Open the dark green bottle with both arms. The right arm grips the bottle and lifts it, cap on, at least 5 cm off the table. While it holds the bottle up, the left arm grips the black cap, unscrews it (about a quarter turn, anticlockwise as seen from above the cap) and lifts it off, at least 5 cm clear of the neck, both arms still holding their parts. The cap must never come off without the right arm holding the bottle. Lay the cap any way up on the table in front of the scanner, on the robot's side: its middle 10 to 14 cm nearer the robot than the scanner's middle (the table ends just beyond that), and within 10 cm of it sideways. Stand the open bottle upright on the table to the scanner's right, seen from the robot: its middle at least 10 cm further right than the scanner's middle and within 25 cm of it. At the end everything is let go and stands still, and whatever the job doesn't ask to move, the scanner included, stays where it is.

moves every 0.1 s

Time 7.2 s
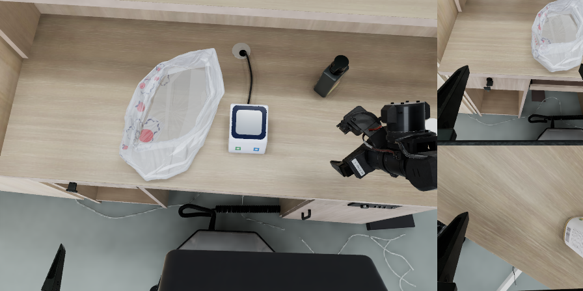C572 R571684304485590542579485560106 L421645250502530595600497498106

R498498506502504500500
R497497512503509500500
R494495520505513501493
R492494525506515501493
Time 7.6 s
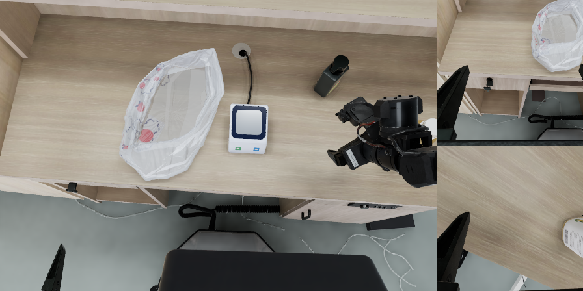C572 R570683310492587548587483546102 L421645250502530595600497498106

R492494526507516501492
R491495525507516502495
R492496523506516502494
R492496523506515501500
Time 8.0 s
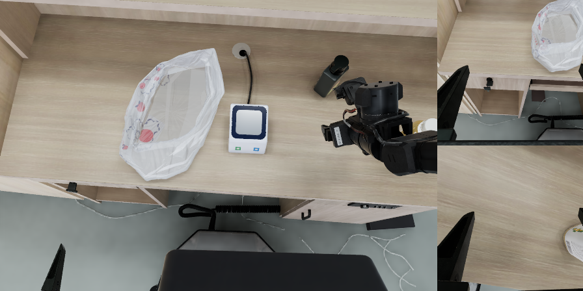C572 R568680319501583556595482525095 L421645250502530595600497498106

R492497522507515501494
R492498521507516501500
R492498520507516501494
R492498520507515502500
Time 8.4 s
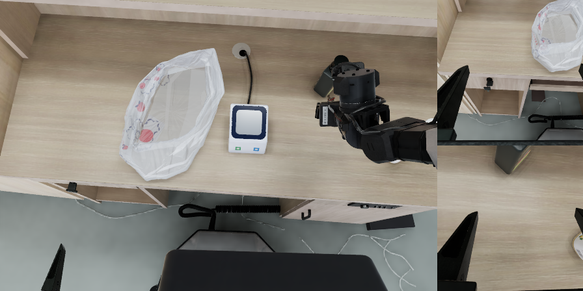C572 R565677329516575564598482496087 L421645250502530595600497498106

R493499518507515502494
R494500518507515501495
R493500517507515501494
R494501517508515501500
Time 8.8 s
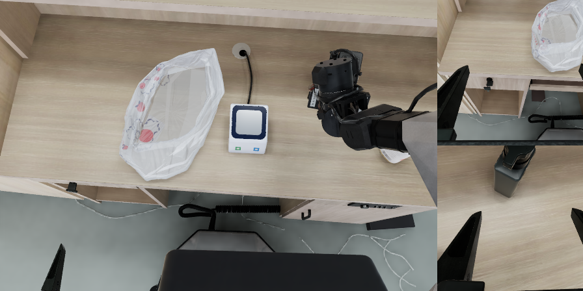C572 R563675337529568567595487472080 L421645250502530595600497498106

R494501516508515501494
R495502514507514501495
R496503509504508501500
R498504507504507501500
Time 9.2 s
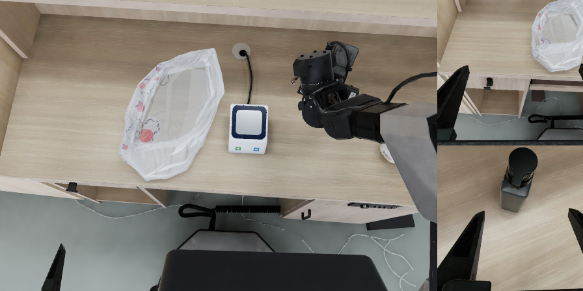C572 R562675342539562568589492455075 L421645250502530595600497498106

R500502507505509501500
R498501508505508500500
R498503506503506500500
R499503505504507501493
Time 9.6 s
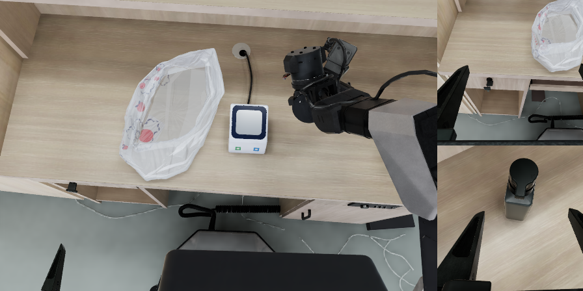C572 R561674344546558567584497445074 L421645250502530595600497498106

R500502506505508501493
R499502506504507500500
R499503503502504500500
R500503501
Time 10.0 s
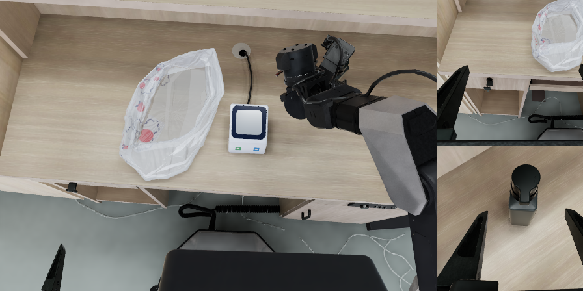C572 R561674346551555567579500439069 L421645250502530595600497498106

R502502500
R502501500
R502501500
R502501500
R502501499
R502501499
R502501499
R502501500
R502501499
R502501499
R502501499
R502501499
R502501499
R502500500
R502501500
R502501500
R502501499
R502501499
R502501500
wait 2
R502501500
R502501499
R501512501498504500500
R501523502497507501500
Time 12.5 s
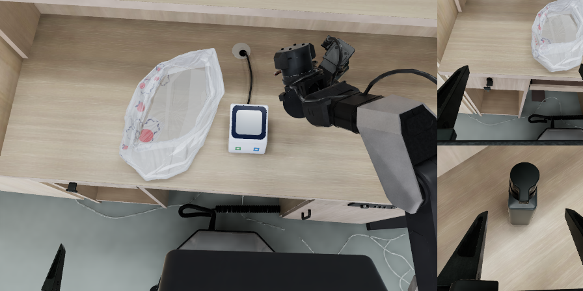C572 R561676347553556564577501436069 L421645250502530595600497498106

R504535506497505501500
R508539508497502500500
R511537508497502501500
R509527507
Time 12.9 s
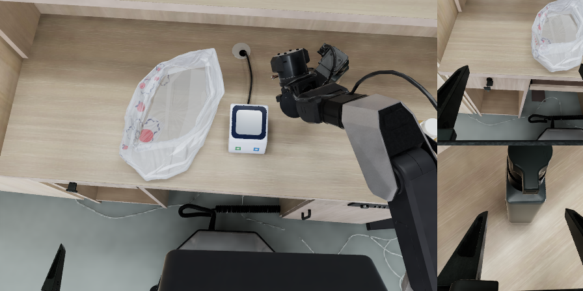C572 R563689349554558560575500433069 L421645250502530595600497498106

R508520507
R508515508
R508513507
R507511506
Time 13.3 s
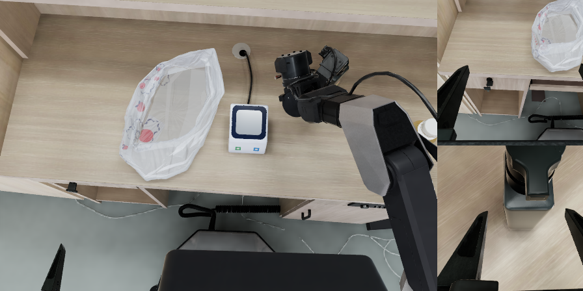C572 R565694352554559560574500433069 L421645250502530595600497498106

R505509505
R505508504
R505507504
R505507504
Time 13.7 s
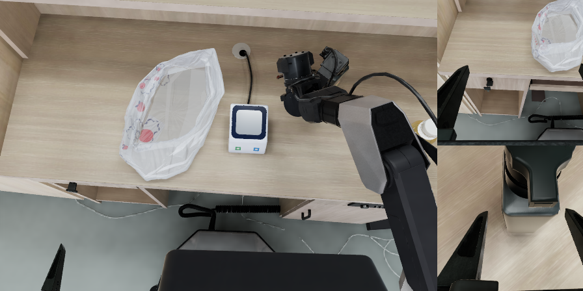C572 R566697353554559560574500433069 L421645250502530595600497498106

R505507505
R504505503
R503503502
hold
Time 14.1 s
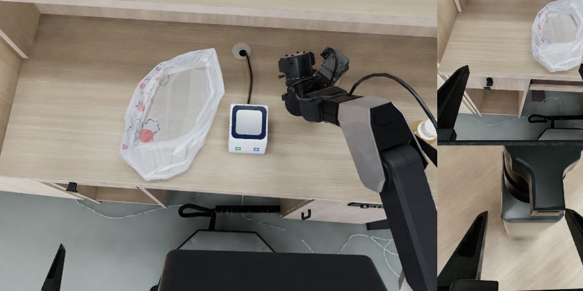C572 R567698354555559560574500433069 L421645250502530595600497498106

hold
hold
hold
R503500501500500500489
R504500502500500500489
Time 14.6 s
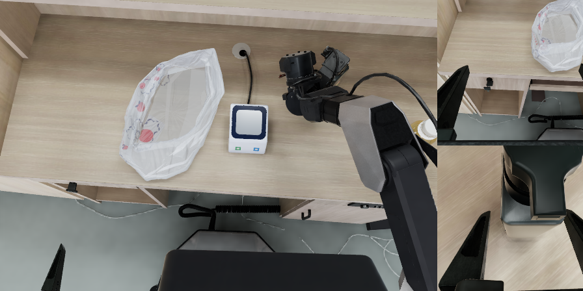C572 R568698354554559560574500433062 L421645250502530595600497498106

R503500501500500500460 L504498503499503500500
R501500500500500500460 L508496505498506501500
R500500500500500500460 L513494508497510502495
R500500500500500500460 L516492511497512502495
